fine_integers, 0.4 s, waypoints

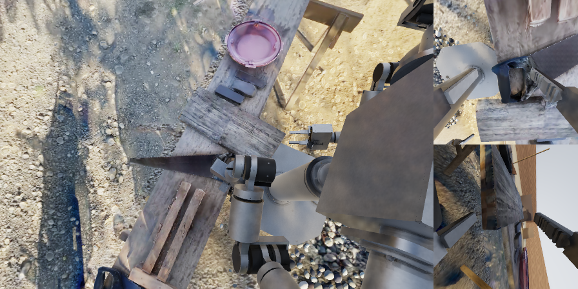R 144 -151 65, 90 32 -31, 36 -12 92, 77. L 327 159 118, 1 5 -100, 99 -16 1, 71. Camera 334 250 942, 12 -25 -96, -90 -43 0
14413,-15137,6456,14480,16147,13926,7735,32660,15942,11817,-23643,-20213,-684,7093

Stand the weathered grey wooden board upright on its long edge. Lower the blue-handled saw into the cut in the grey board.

18137,-4740,2977,10039,17540,15012,7744,31251,9843,6816,-21498,-23199,-1420,6982
